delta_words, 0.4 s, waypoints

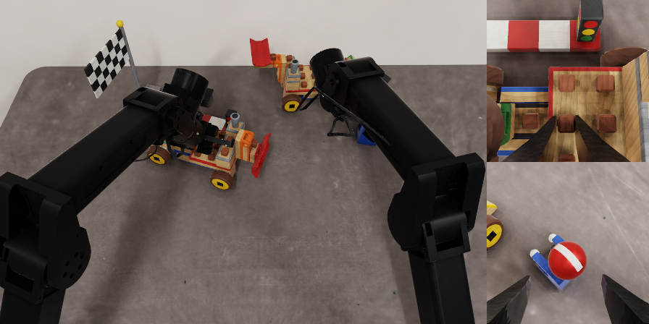R 276 606 552, 58 71 39, 56 0 -83, 58. L -87 635 506, 17 87 47, 94 0 -33, 13. Camera 714, 0 81 58, 100 0 0

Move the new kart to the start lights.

R right 0 tipaway 0 close 1 L left 1 down 10 near 1 tipnear 1 ccw 1 close 13
